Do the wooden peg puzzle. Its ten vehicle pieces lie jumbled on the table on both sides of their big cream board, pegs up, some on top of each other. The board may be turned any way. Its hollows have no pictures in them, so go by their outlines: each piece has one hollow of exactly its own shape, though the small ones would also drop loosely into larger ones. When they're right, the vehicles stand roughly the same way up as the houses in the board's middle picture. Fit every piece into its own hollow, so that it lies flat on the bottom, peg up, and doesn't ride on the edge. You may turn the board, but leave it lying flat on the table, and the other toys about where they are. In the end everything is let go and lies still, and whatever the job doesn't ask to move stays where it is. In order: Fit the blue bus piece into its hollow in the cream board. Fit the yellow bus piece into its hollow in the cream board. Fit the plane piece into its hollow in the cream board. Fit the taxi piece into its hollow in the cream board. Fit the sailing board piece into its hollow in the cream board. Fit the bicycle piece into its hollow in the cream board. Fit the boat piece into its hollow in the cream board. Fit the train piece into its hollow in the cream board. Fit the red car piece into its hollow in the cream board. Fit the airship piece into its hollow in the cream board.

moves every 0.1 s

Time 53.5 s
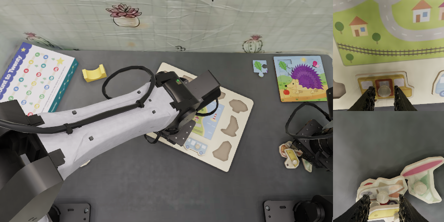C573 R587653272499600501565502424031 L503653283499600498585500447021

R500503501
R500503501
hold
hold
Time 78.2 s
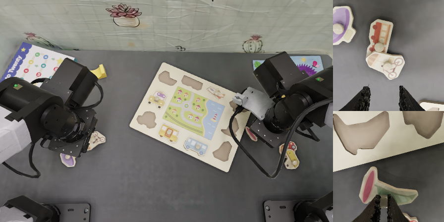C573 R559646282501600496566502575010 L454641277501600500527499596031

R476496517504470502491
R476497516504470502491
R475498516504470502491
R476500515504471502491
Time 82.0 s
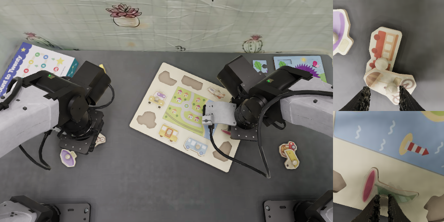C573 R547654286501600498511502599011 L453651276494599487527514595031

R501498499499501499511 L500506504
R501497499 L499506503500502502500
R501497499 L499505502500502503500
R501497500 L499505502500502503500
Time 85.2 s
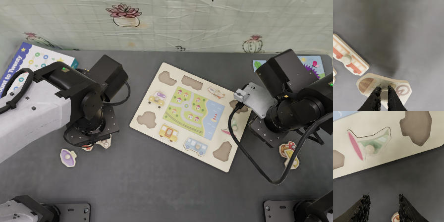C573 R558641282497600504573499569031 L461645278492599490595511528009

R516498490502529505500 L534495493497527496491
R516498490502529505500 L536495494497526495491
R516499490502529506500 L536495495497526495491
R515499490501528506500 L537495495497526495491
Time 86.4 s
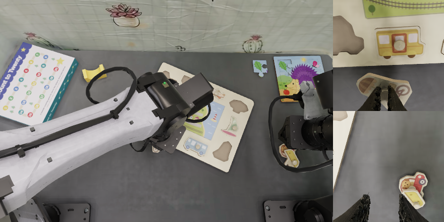C573 R573637278492599513599509491031 L497644277495600496584502446009

R511502489500527509500 L535496493496527497491
R510502490500526509500 L535497493497528498491
R510503489500526509500 L533497492497528498491
R510503490501526509500 L533497492497528498491
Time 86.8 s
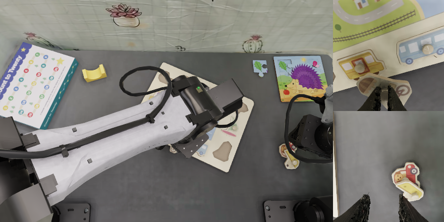C573 R578637276490598515592515464031 L509644276497600498566500425009

R509503490501526509500 L533497493497528499491
R509503490500525510500 L533498493497528499491
R509503491500525510500 L533499492497528499491
R509505491500525510500 L531500491498528500491
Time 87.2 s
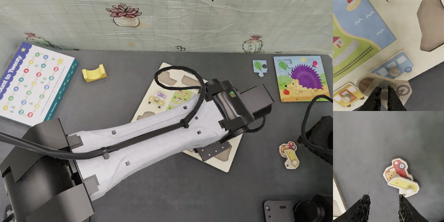C573 R583636274488598518577520440031 L522644275499600499543500410009

R507506490500525510500 L531500492498528500491
R507507491500524510500 L531501492498528500491
R505508493501522510500 L527502493498526500491
R502507495501517508500 L517503493498521501491
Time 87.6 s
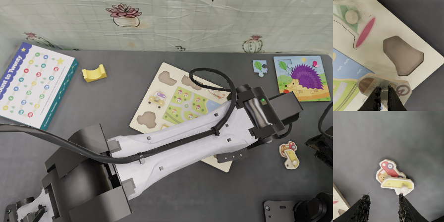C573 R587638271486597519558523422032 L534645274501600500517500401009

R499509498502512507500 L512504493498519502491
R497510500502509506500 L510505493498518502491
R498511501502508505500 L511506494499517501491
R498509503504506504500 L507505494499514501491
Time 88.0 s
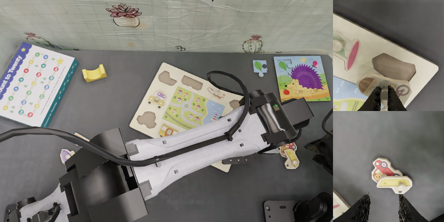C573 R588640270484597518549523416032 L538647273500600500502500400009

R499508505505504503500 L504505495499511501491
R498507506505502502500 L504505496499509500491
R499506508506501501500 L503506496499508500491
R499505509506501501500 L504507496499508500491
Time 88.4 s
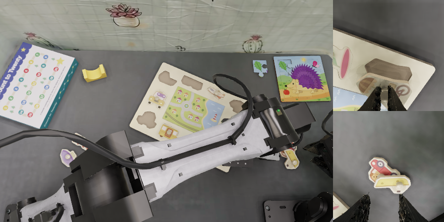C573 R587641269483597517546523414032 L539648271499600500491500400009

R499505509506501501500 L504508497499506500491
R499505509506500501500 L504510497499503500491
R499504508506500501500 L504507499
R499504508506500501500 L504505500
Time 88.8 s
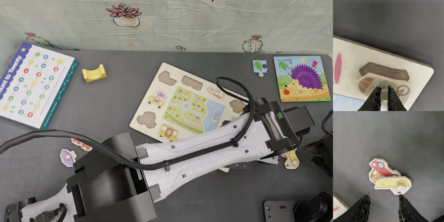C573 R587642269483597517546523414032 L539650270498600499488499401009

R499504508506500501500 L504503500
R499502507505500500500 L504503500
R500500507505500500500 L504503500
R500499505503500500500 L504503500
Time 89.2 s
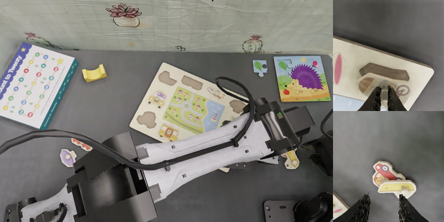C573 R587642270483596521545527415032 L539650271498600499488499401009

R500500502 L504503500
L503503500
L502502500
hold
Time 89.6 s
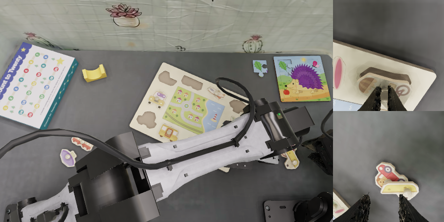C573 R587642271482596522545528415032 L539651271499600500487500401009

hold
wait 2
R499503497500500499500 L501499499500499499491
R498505495 L502499498500498499491
R498508498 L502499498
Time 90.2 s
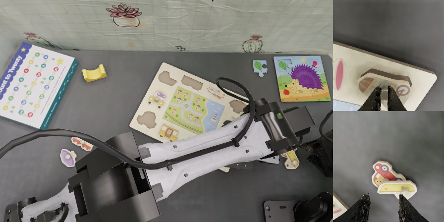C573 R587644270482596522545528415032 L540651271499600500487500401009

R498509503502500499500 L501499498
R497514499
R496516494501500499500
R497511494
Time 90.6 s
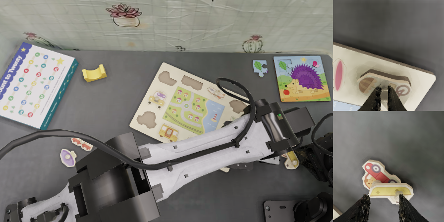C573 R585649267482596521545527415032 L540651271500600500487500401009

R499508494
R500507495
R500508492
R501506494 L499502499
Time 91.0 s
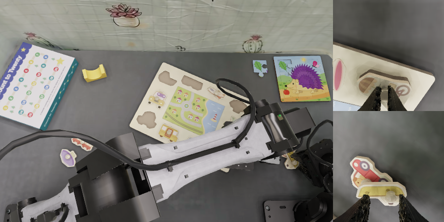C573 R584651265482596522545528415032 L540651270500600500489500401009

R501504496 L499505499499500501491
R501503497 L498508499
R502502497501499498500 L496509499
R502502498 L496509499
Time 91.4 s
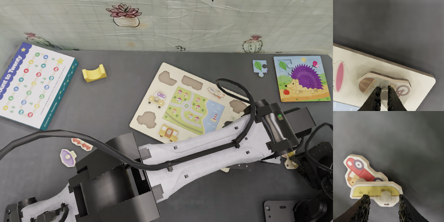C573 R584652264482596523545529415032 L541651271500600500489500401009

R501503498 L496509498498500503491
R501503498 L495507498498500503514
R502501500 L496504498498500503513
R503500501 L496501499499500502511
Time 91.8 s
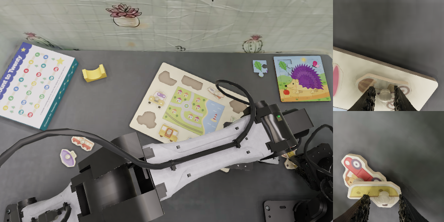C573 R584653264482596524545529416032 L540653270499600500489500401021

R503500501 L497499499
R502500501 L497499499
R502500501 L497499499
R502500501 L497499499
L497499499
L497499499
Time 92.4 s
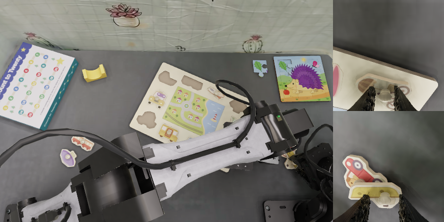C573 R584653264483595524545529416032 L540653270499600500489500401021

L497499499
L497499499
L497499499
L497499499
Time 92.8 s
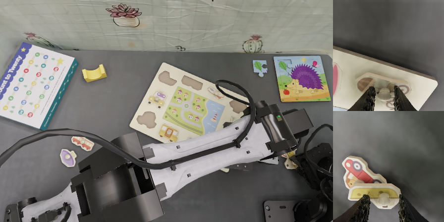C573 R584653264483596524545529416032 L540653270498600499489499401021

L498499499
hold
L501499501
L502499501
L502499501
L502499501
L499498502500500500510
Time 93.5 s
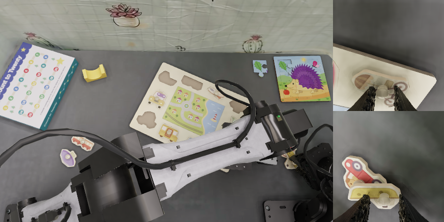C573 R584653264483596524545529416032 L539653270497600499489499401023

L497498502499500501510
L497498502499521501506
L497499502499541501500
L497501501499558501500
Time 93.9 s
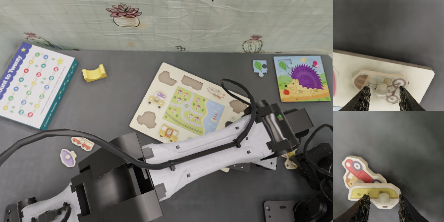C573 R584653264483596524545529416032 L539652270497600499469498405031

L497501501499566500500
L497501501499571500500
L497501501499573500500
L498501501499554501481
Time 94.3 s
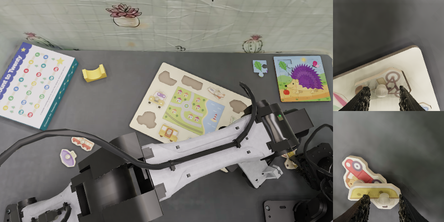C573 R584653264483596524545529416032 L539652270497600499419497441027

L498501501499535501481
L497501501499518501489
L497502501499510501500
L496502501499506501509
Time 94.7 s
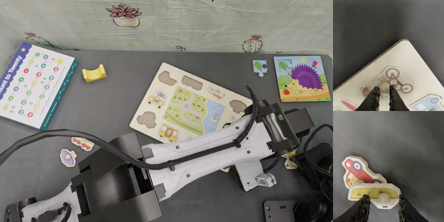C573 R584653264483596524545529416032 L540652270497600499409497459014

L496503500499504501509
L497503500499503501506
L497503500
L497502500
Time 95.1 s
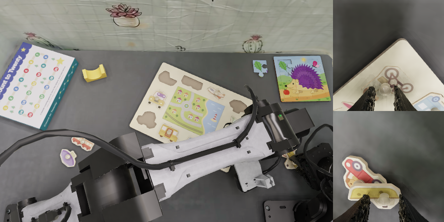C573 R584653264483596524545529416032 L540652270497600499407497463021

L497502500
L497502500
L497502500
L497502500
L497502500
L497502500
L497502500
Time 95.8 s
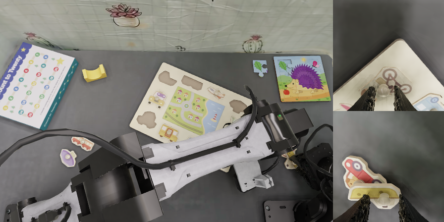C573 R584653264483596524545529416032 L539652270497600499407497463021

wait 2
L501498501
L502498501
L502498501
L502498501
L502498501
L502498500
L502498501
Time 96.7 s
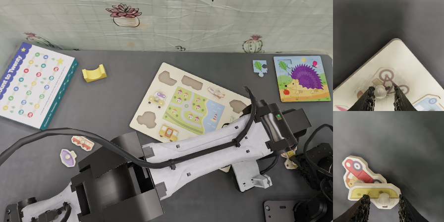C573 R584653264483596524545529416032 L538653270496600498407495463021

R500500500500500501468 L502492501501499499510
R500500500500500501468 L502485500501499499510
R500500500500500501488 L502477501501499499506
R500500500500500500491 L503470501
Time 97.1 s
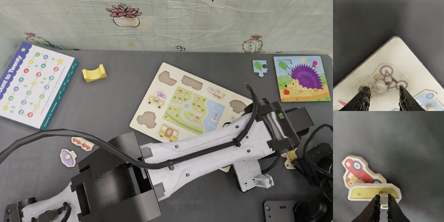C573 R584653264483596524546529416010 L538651270496600498408495462031

R500492507500501500491 L491470501501496499500
R500484514499501500491 L477473501501493499500
R501475522 L464477501501487499500
R501469528 L461473504503483496500
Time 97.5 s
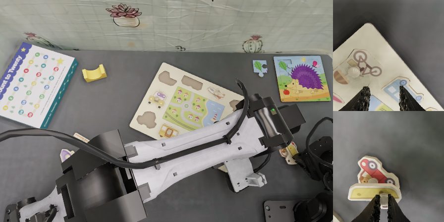C573 R584649268482596523548529417010 L529647269490599496411489455031

R502478520505480495491 L467474507505480492500
R501488509508458489491 L471479508506479491500
R501496501510440484491 L473483508506479491500
R501497500512429482491 L473486509506479491500
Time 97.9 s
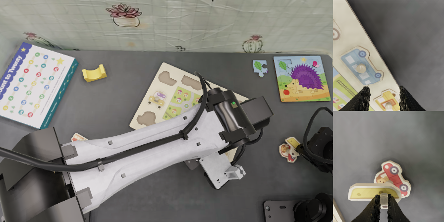C573 R584645271482596523577529442010 L514643270491600495422490438031

R501497500513424480491 L472486510506478490500
R501497500514421479491 L471486510507478490500
R501497500514420479491 L471486510507478490500
R500497500514419479491 L472488509507479491500
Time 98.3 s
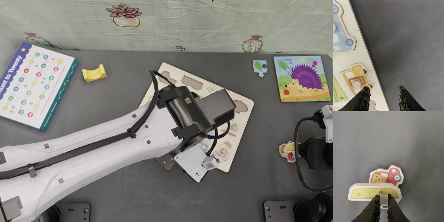C573 R584645271482596523598517505010 L502641271494600496436493423031

R500497500514418479491 L471489509506479491500
R500497500514418479491 L470490509506479492500
R494497504510436483491 L469490509506479492500
R488496508507455487491 L470490509506479492500
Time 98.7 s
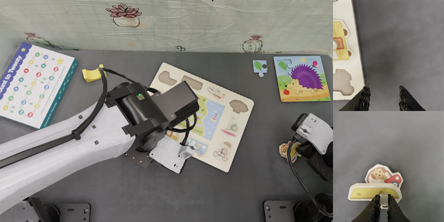C573 R582646270483596522564494576010 L487640272497600497457496410031

R479496515505467490491 L469492509506480492500
R475494523505474490491 L469493509506480492500
R471493530505478491491 L470494508505481493500
R469492534506482492491 L472494508505482493500
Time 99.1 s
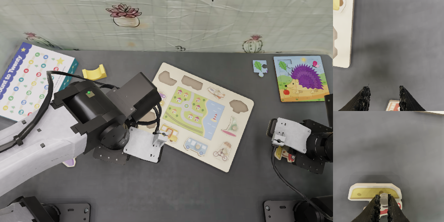C573 R573646274485597517532489594010 L474639273500600498478498403031

R476492531506489494491 L481494507505486493500
R474492531506491494491 L480495506505487494500
R471492532506490494491 L478496505505487494500
R473493529505491495491 L480497505504488495500
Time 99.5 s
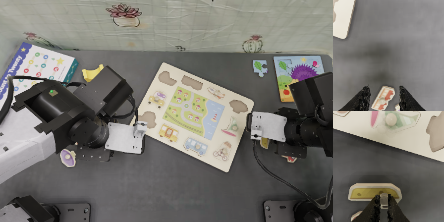C573 R564646281489598516514485598010 L465638274502600499494499400031

R472494530505490496491 L478497505504488495500
R470494530505489495491 L477497505504487495500
R472494527504489495491 L478498504504489495500
R470494528504487495491 L477498503504489496500
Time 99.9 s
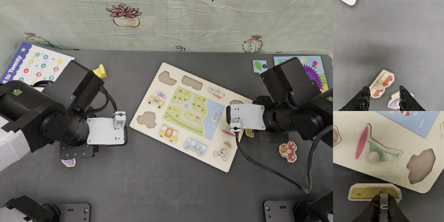C573 R555645288491598517501483599010 L457638275505600501510500400031

R469494528504485495491 L476500503503488496500
R472496525503487495491 L479500502503490496500
R469497525503485495491 L481502502503490496500
R468497525502484494491 L483503502503491496500
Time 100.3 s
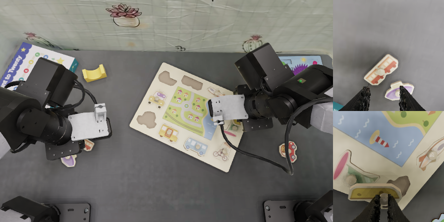C573 R546644295493598518485481597010 L449639275507600501526499403031

R472497522501486494491 L486503502503492497500
R471498521501485493491 L491505503504494497500
R471499520500483492491 L495506505505495497500
R475501516499485492491 L497506506505496497500
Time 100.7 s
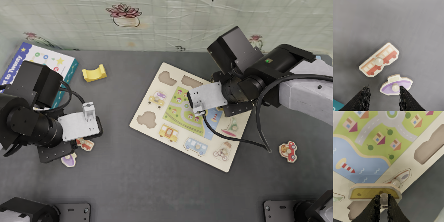C573 R534643305493598521468478592010 L444641274508600499535496406031

R475502514498484491491 L500504509507498498500
R476503513497483490491 L503504510507500498500
R479503510496485490491 L503503509507500498500
R478505511496483490491 L503501509507500498500
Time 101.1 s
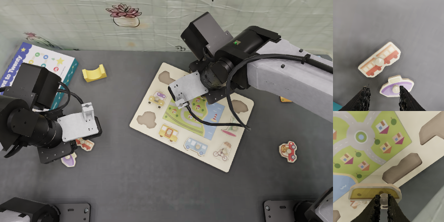C573 R525643311494597521455478586010 L444642274508600499536496407031

R478506511495482489491 L503500509507501498500
R481506509495484489491 L503500509506501498500
R478507508495483489491 L503499509506500498500
R478508507495482488491 L503499509506500498500
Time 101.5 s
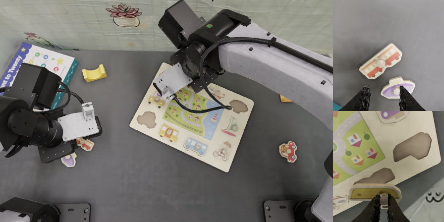C573 R516643318495598521440481578010 L444643274508600500536497407031

R482508505495484489491 L503499507506500499500
R483511504494483488491 L502499505504501499500
R488513501493483487491 L501499503
R490513501494485488491 L501500502
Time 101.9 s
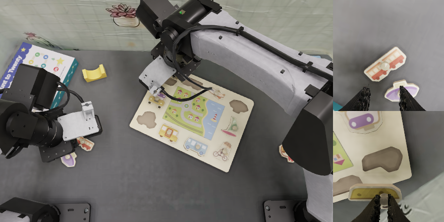C573 R505643325497598521426484565010 L444643276510599504536500407031

R493515496494484487491
R497516492493484487491
R497515493494485488491
R500515492494488489491
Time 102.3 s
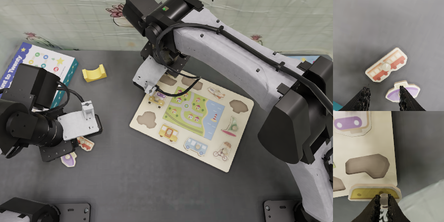C573 R500645327499598520416488553010 L444642276510599504536501407031

R503516490494490490491
R504517489494492490491
R504518489494492491491
R503518489495493491491
